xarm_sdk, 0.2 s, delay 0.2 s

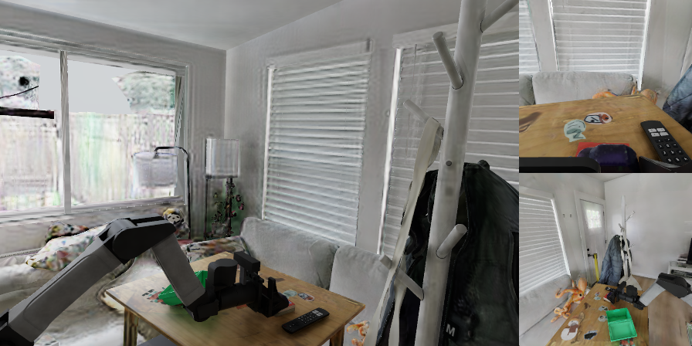R 635 -63 31, 100 -9 -3, -9 -100 1, 74. Camera -14 -719 502, 65 75 -12, 76 -65 5
arm.set_servo_cartesian([634.5, -63.1, 30.7, 151.7, -88.2, 22.8])
arm.set_gripper_position(850)

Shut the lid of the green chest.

arm.set_servo_cartesian([614.9, -51.4, 122.0, 51.6, -79.2, 125.3])
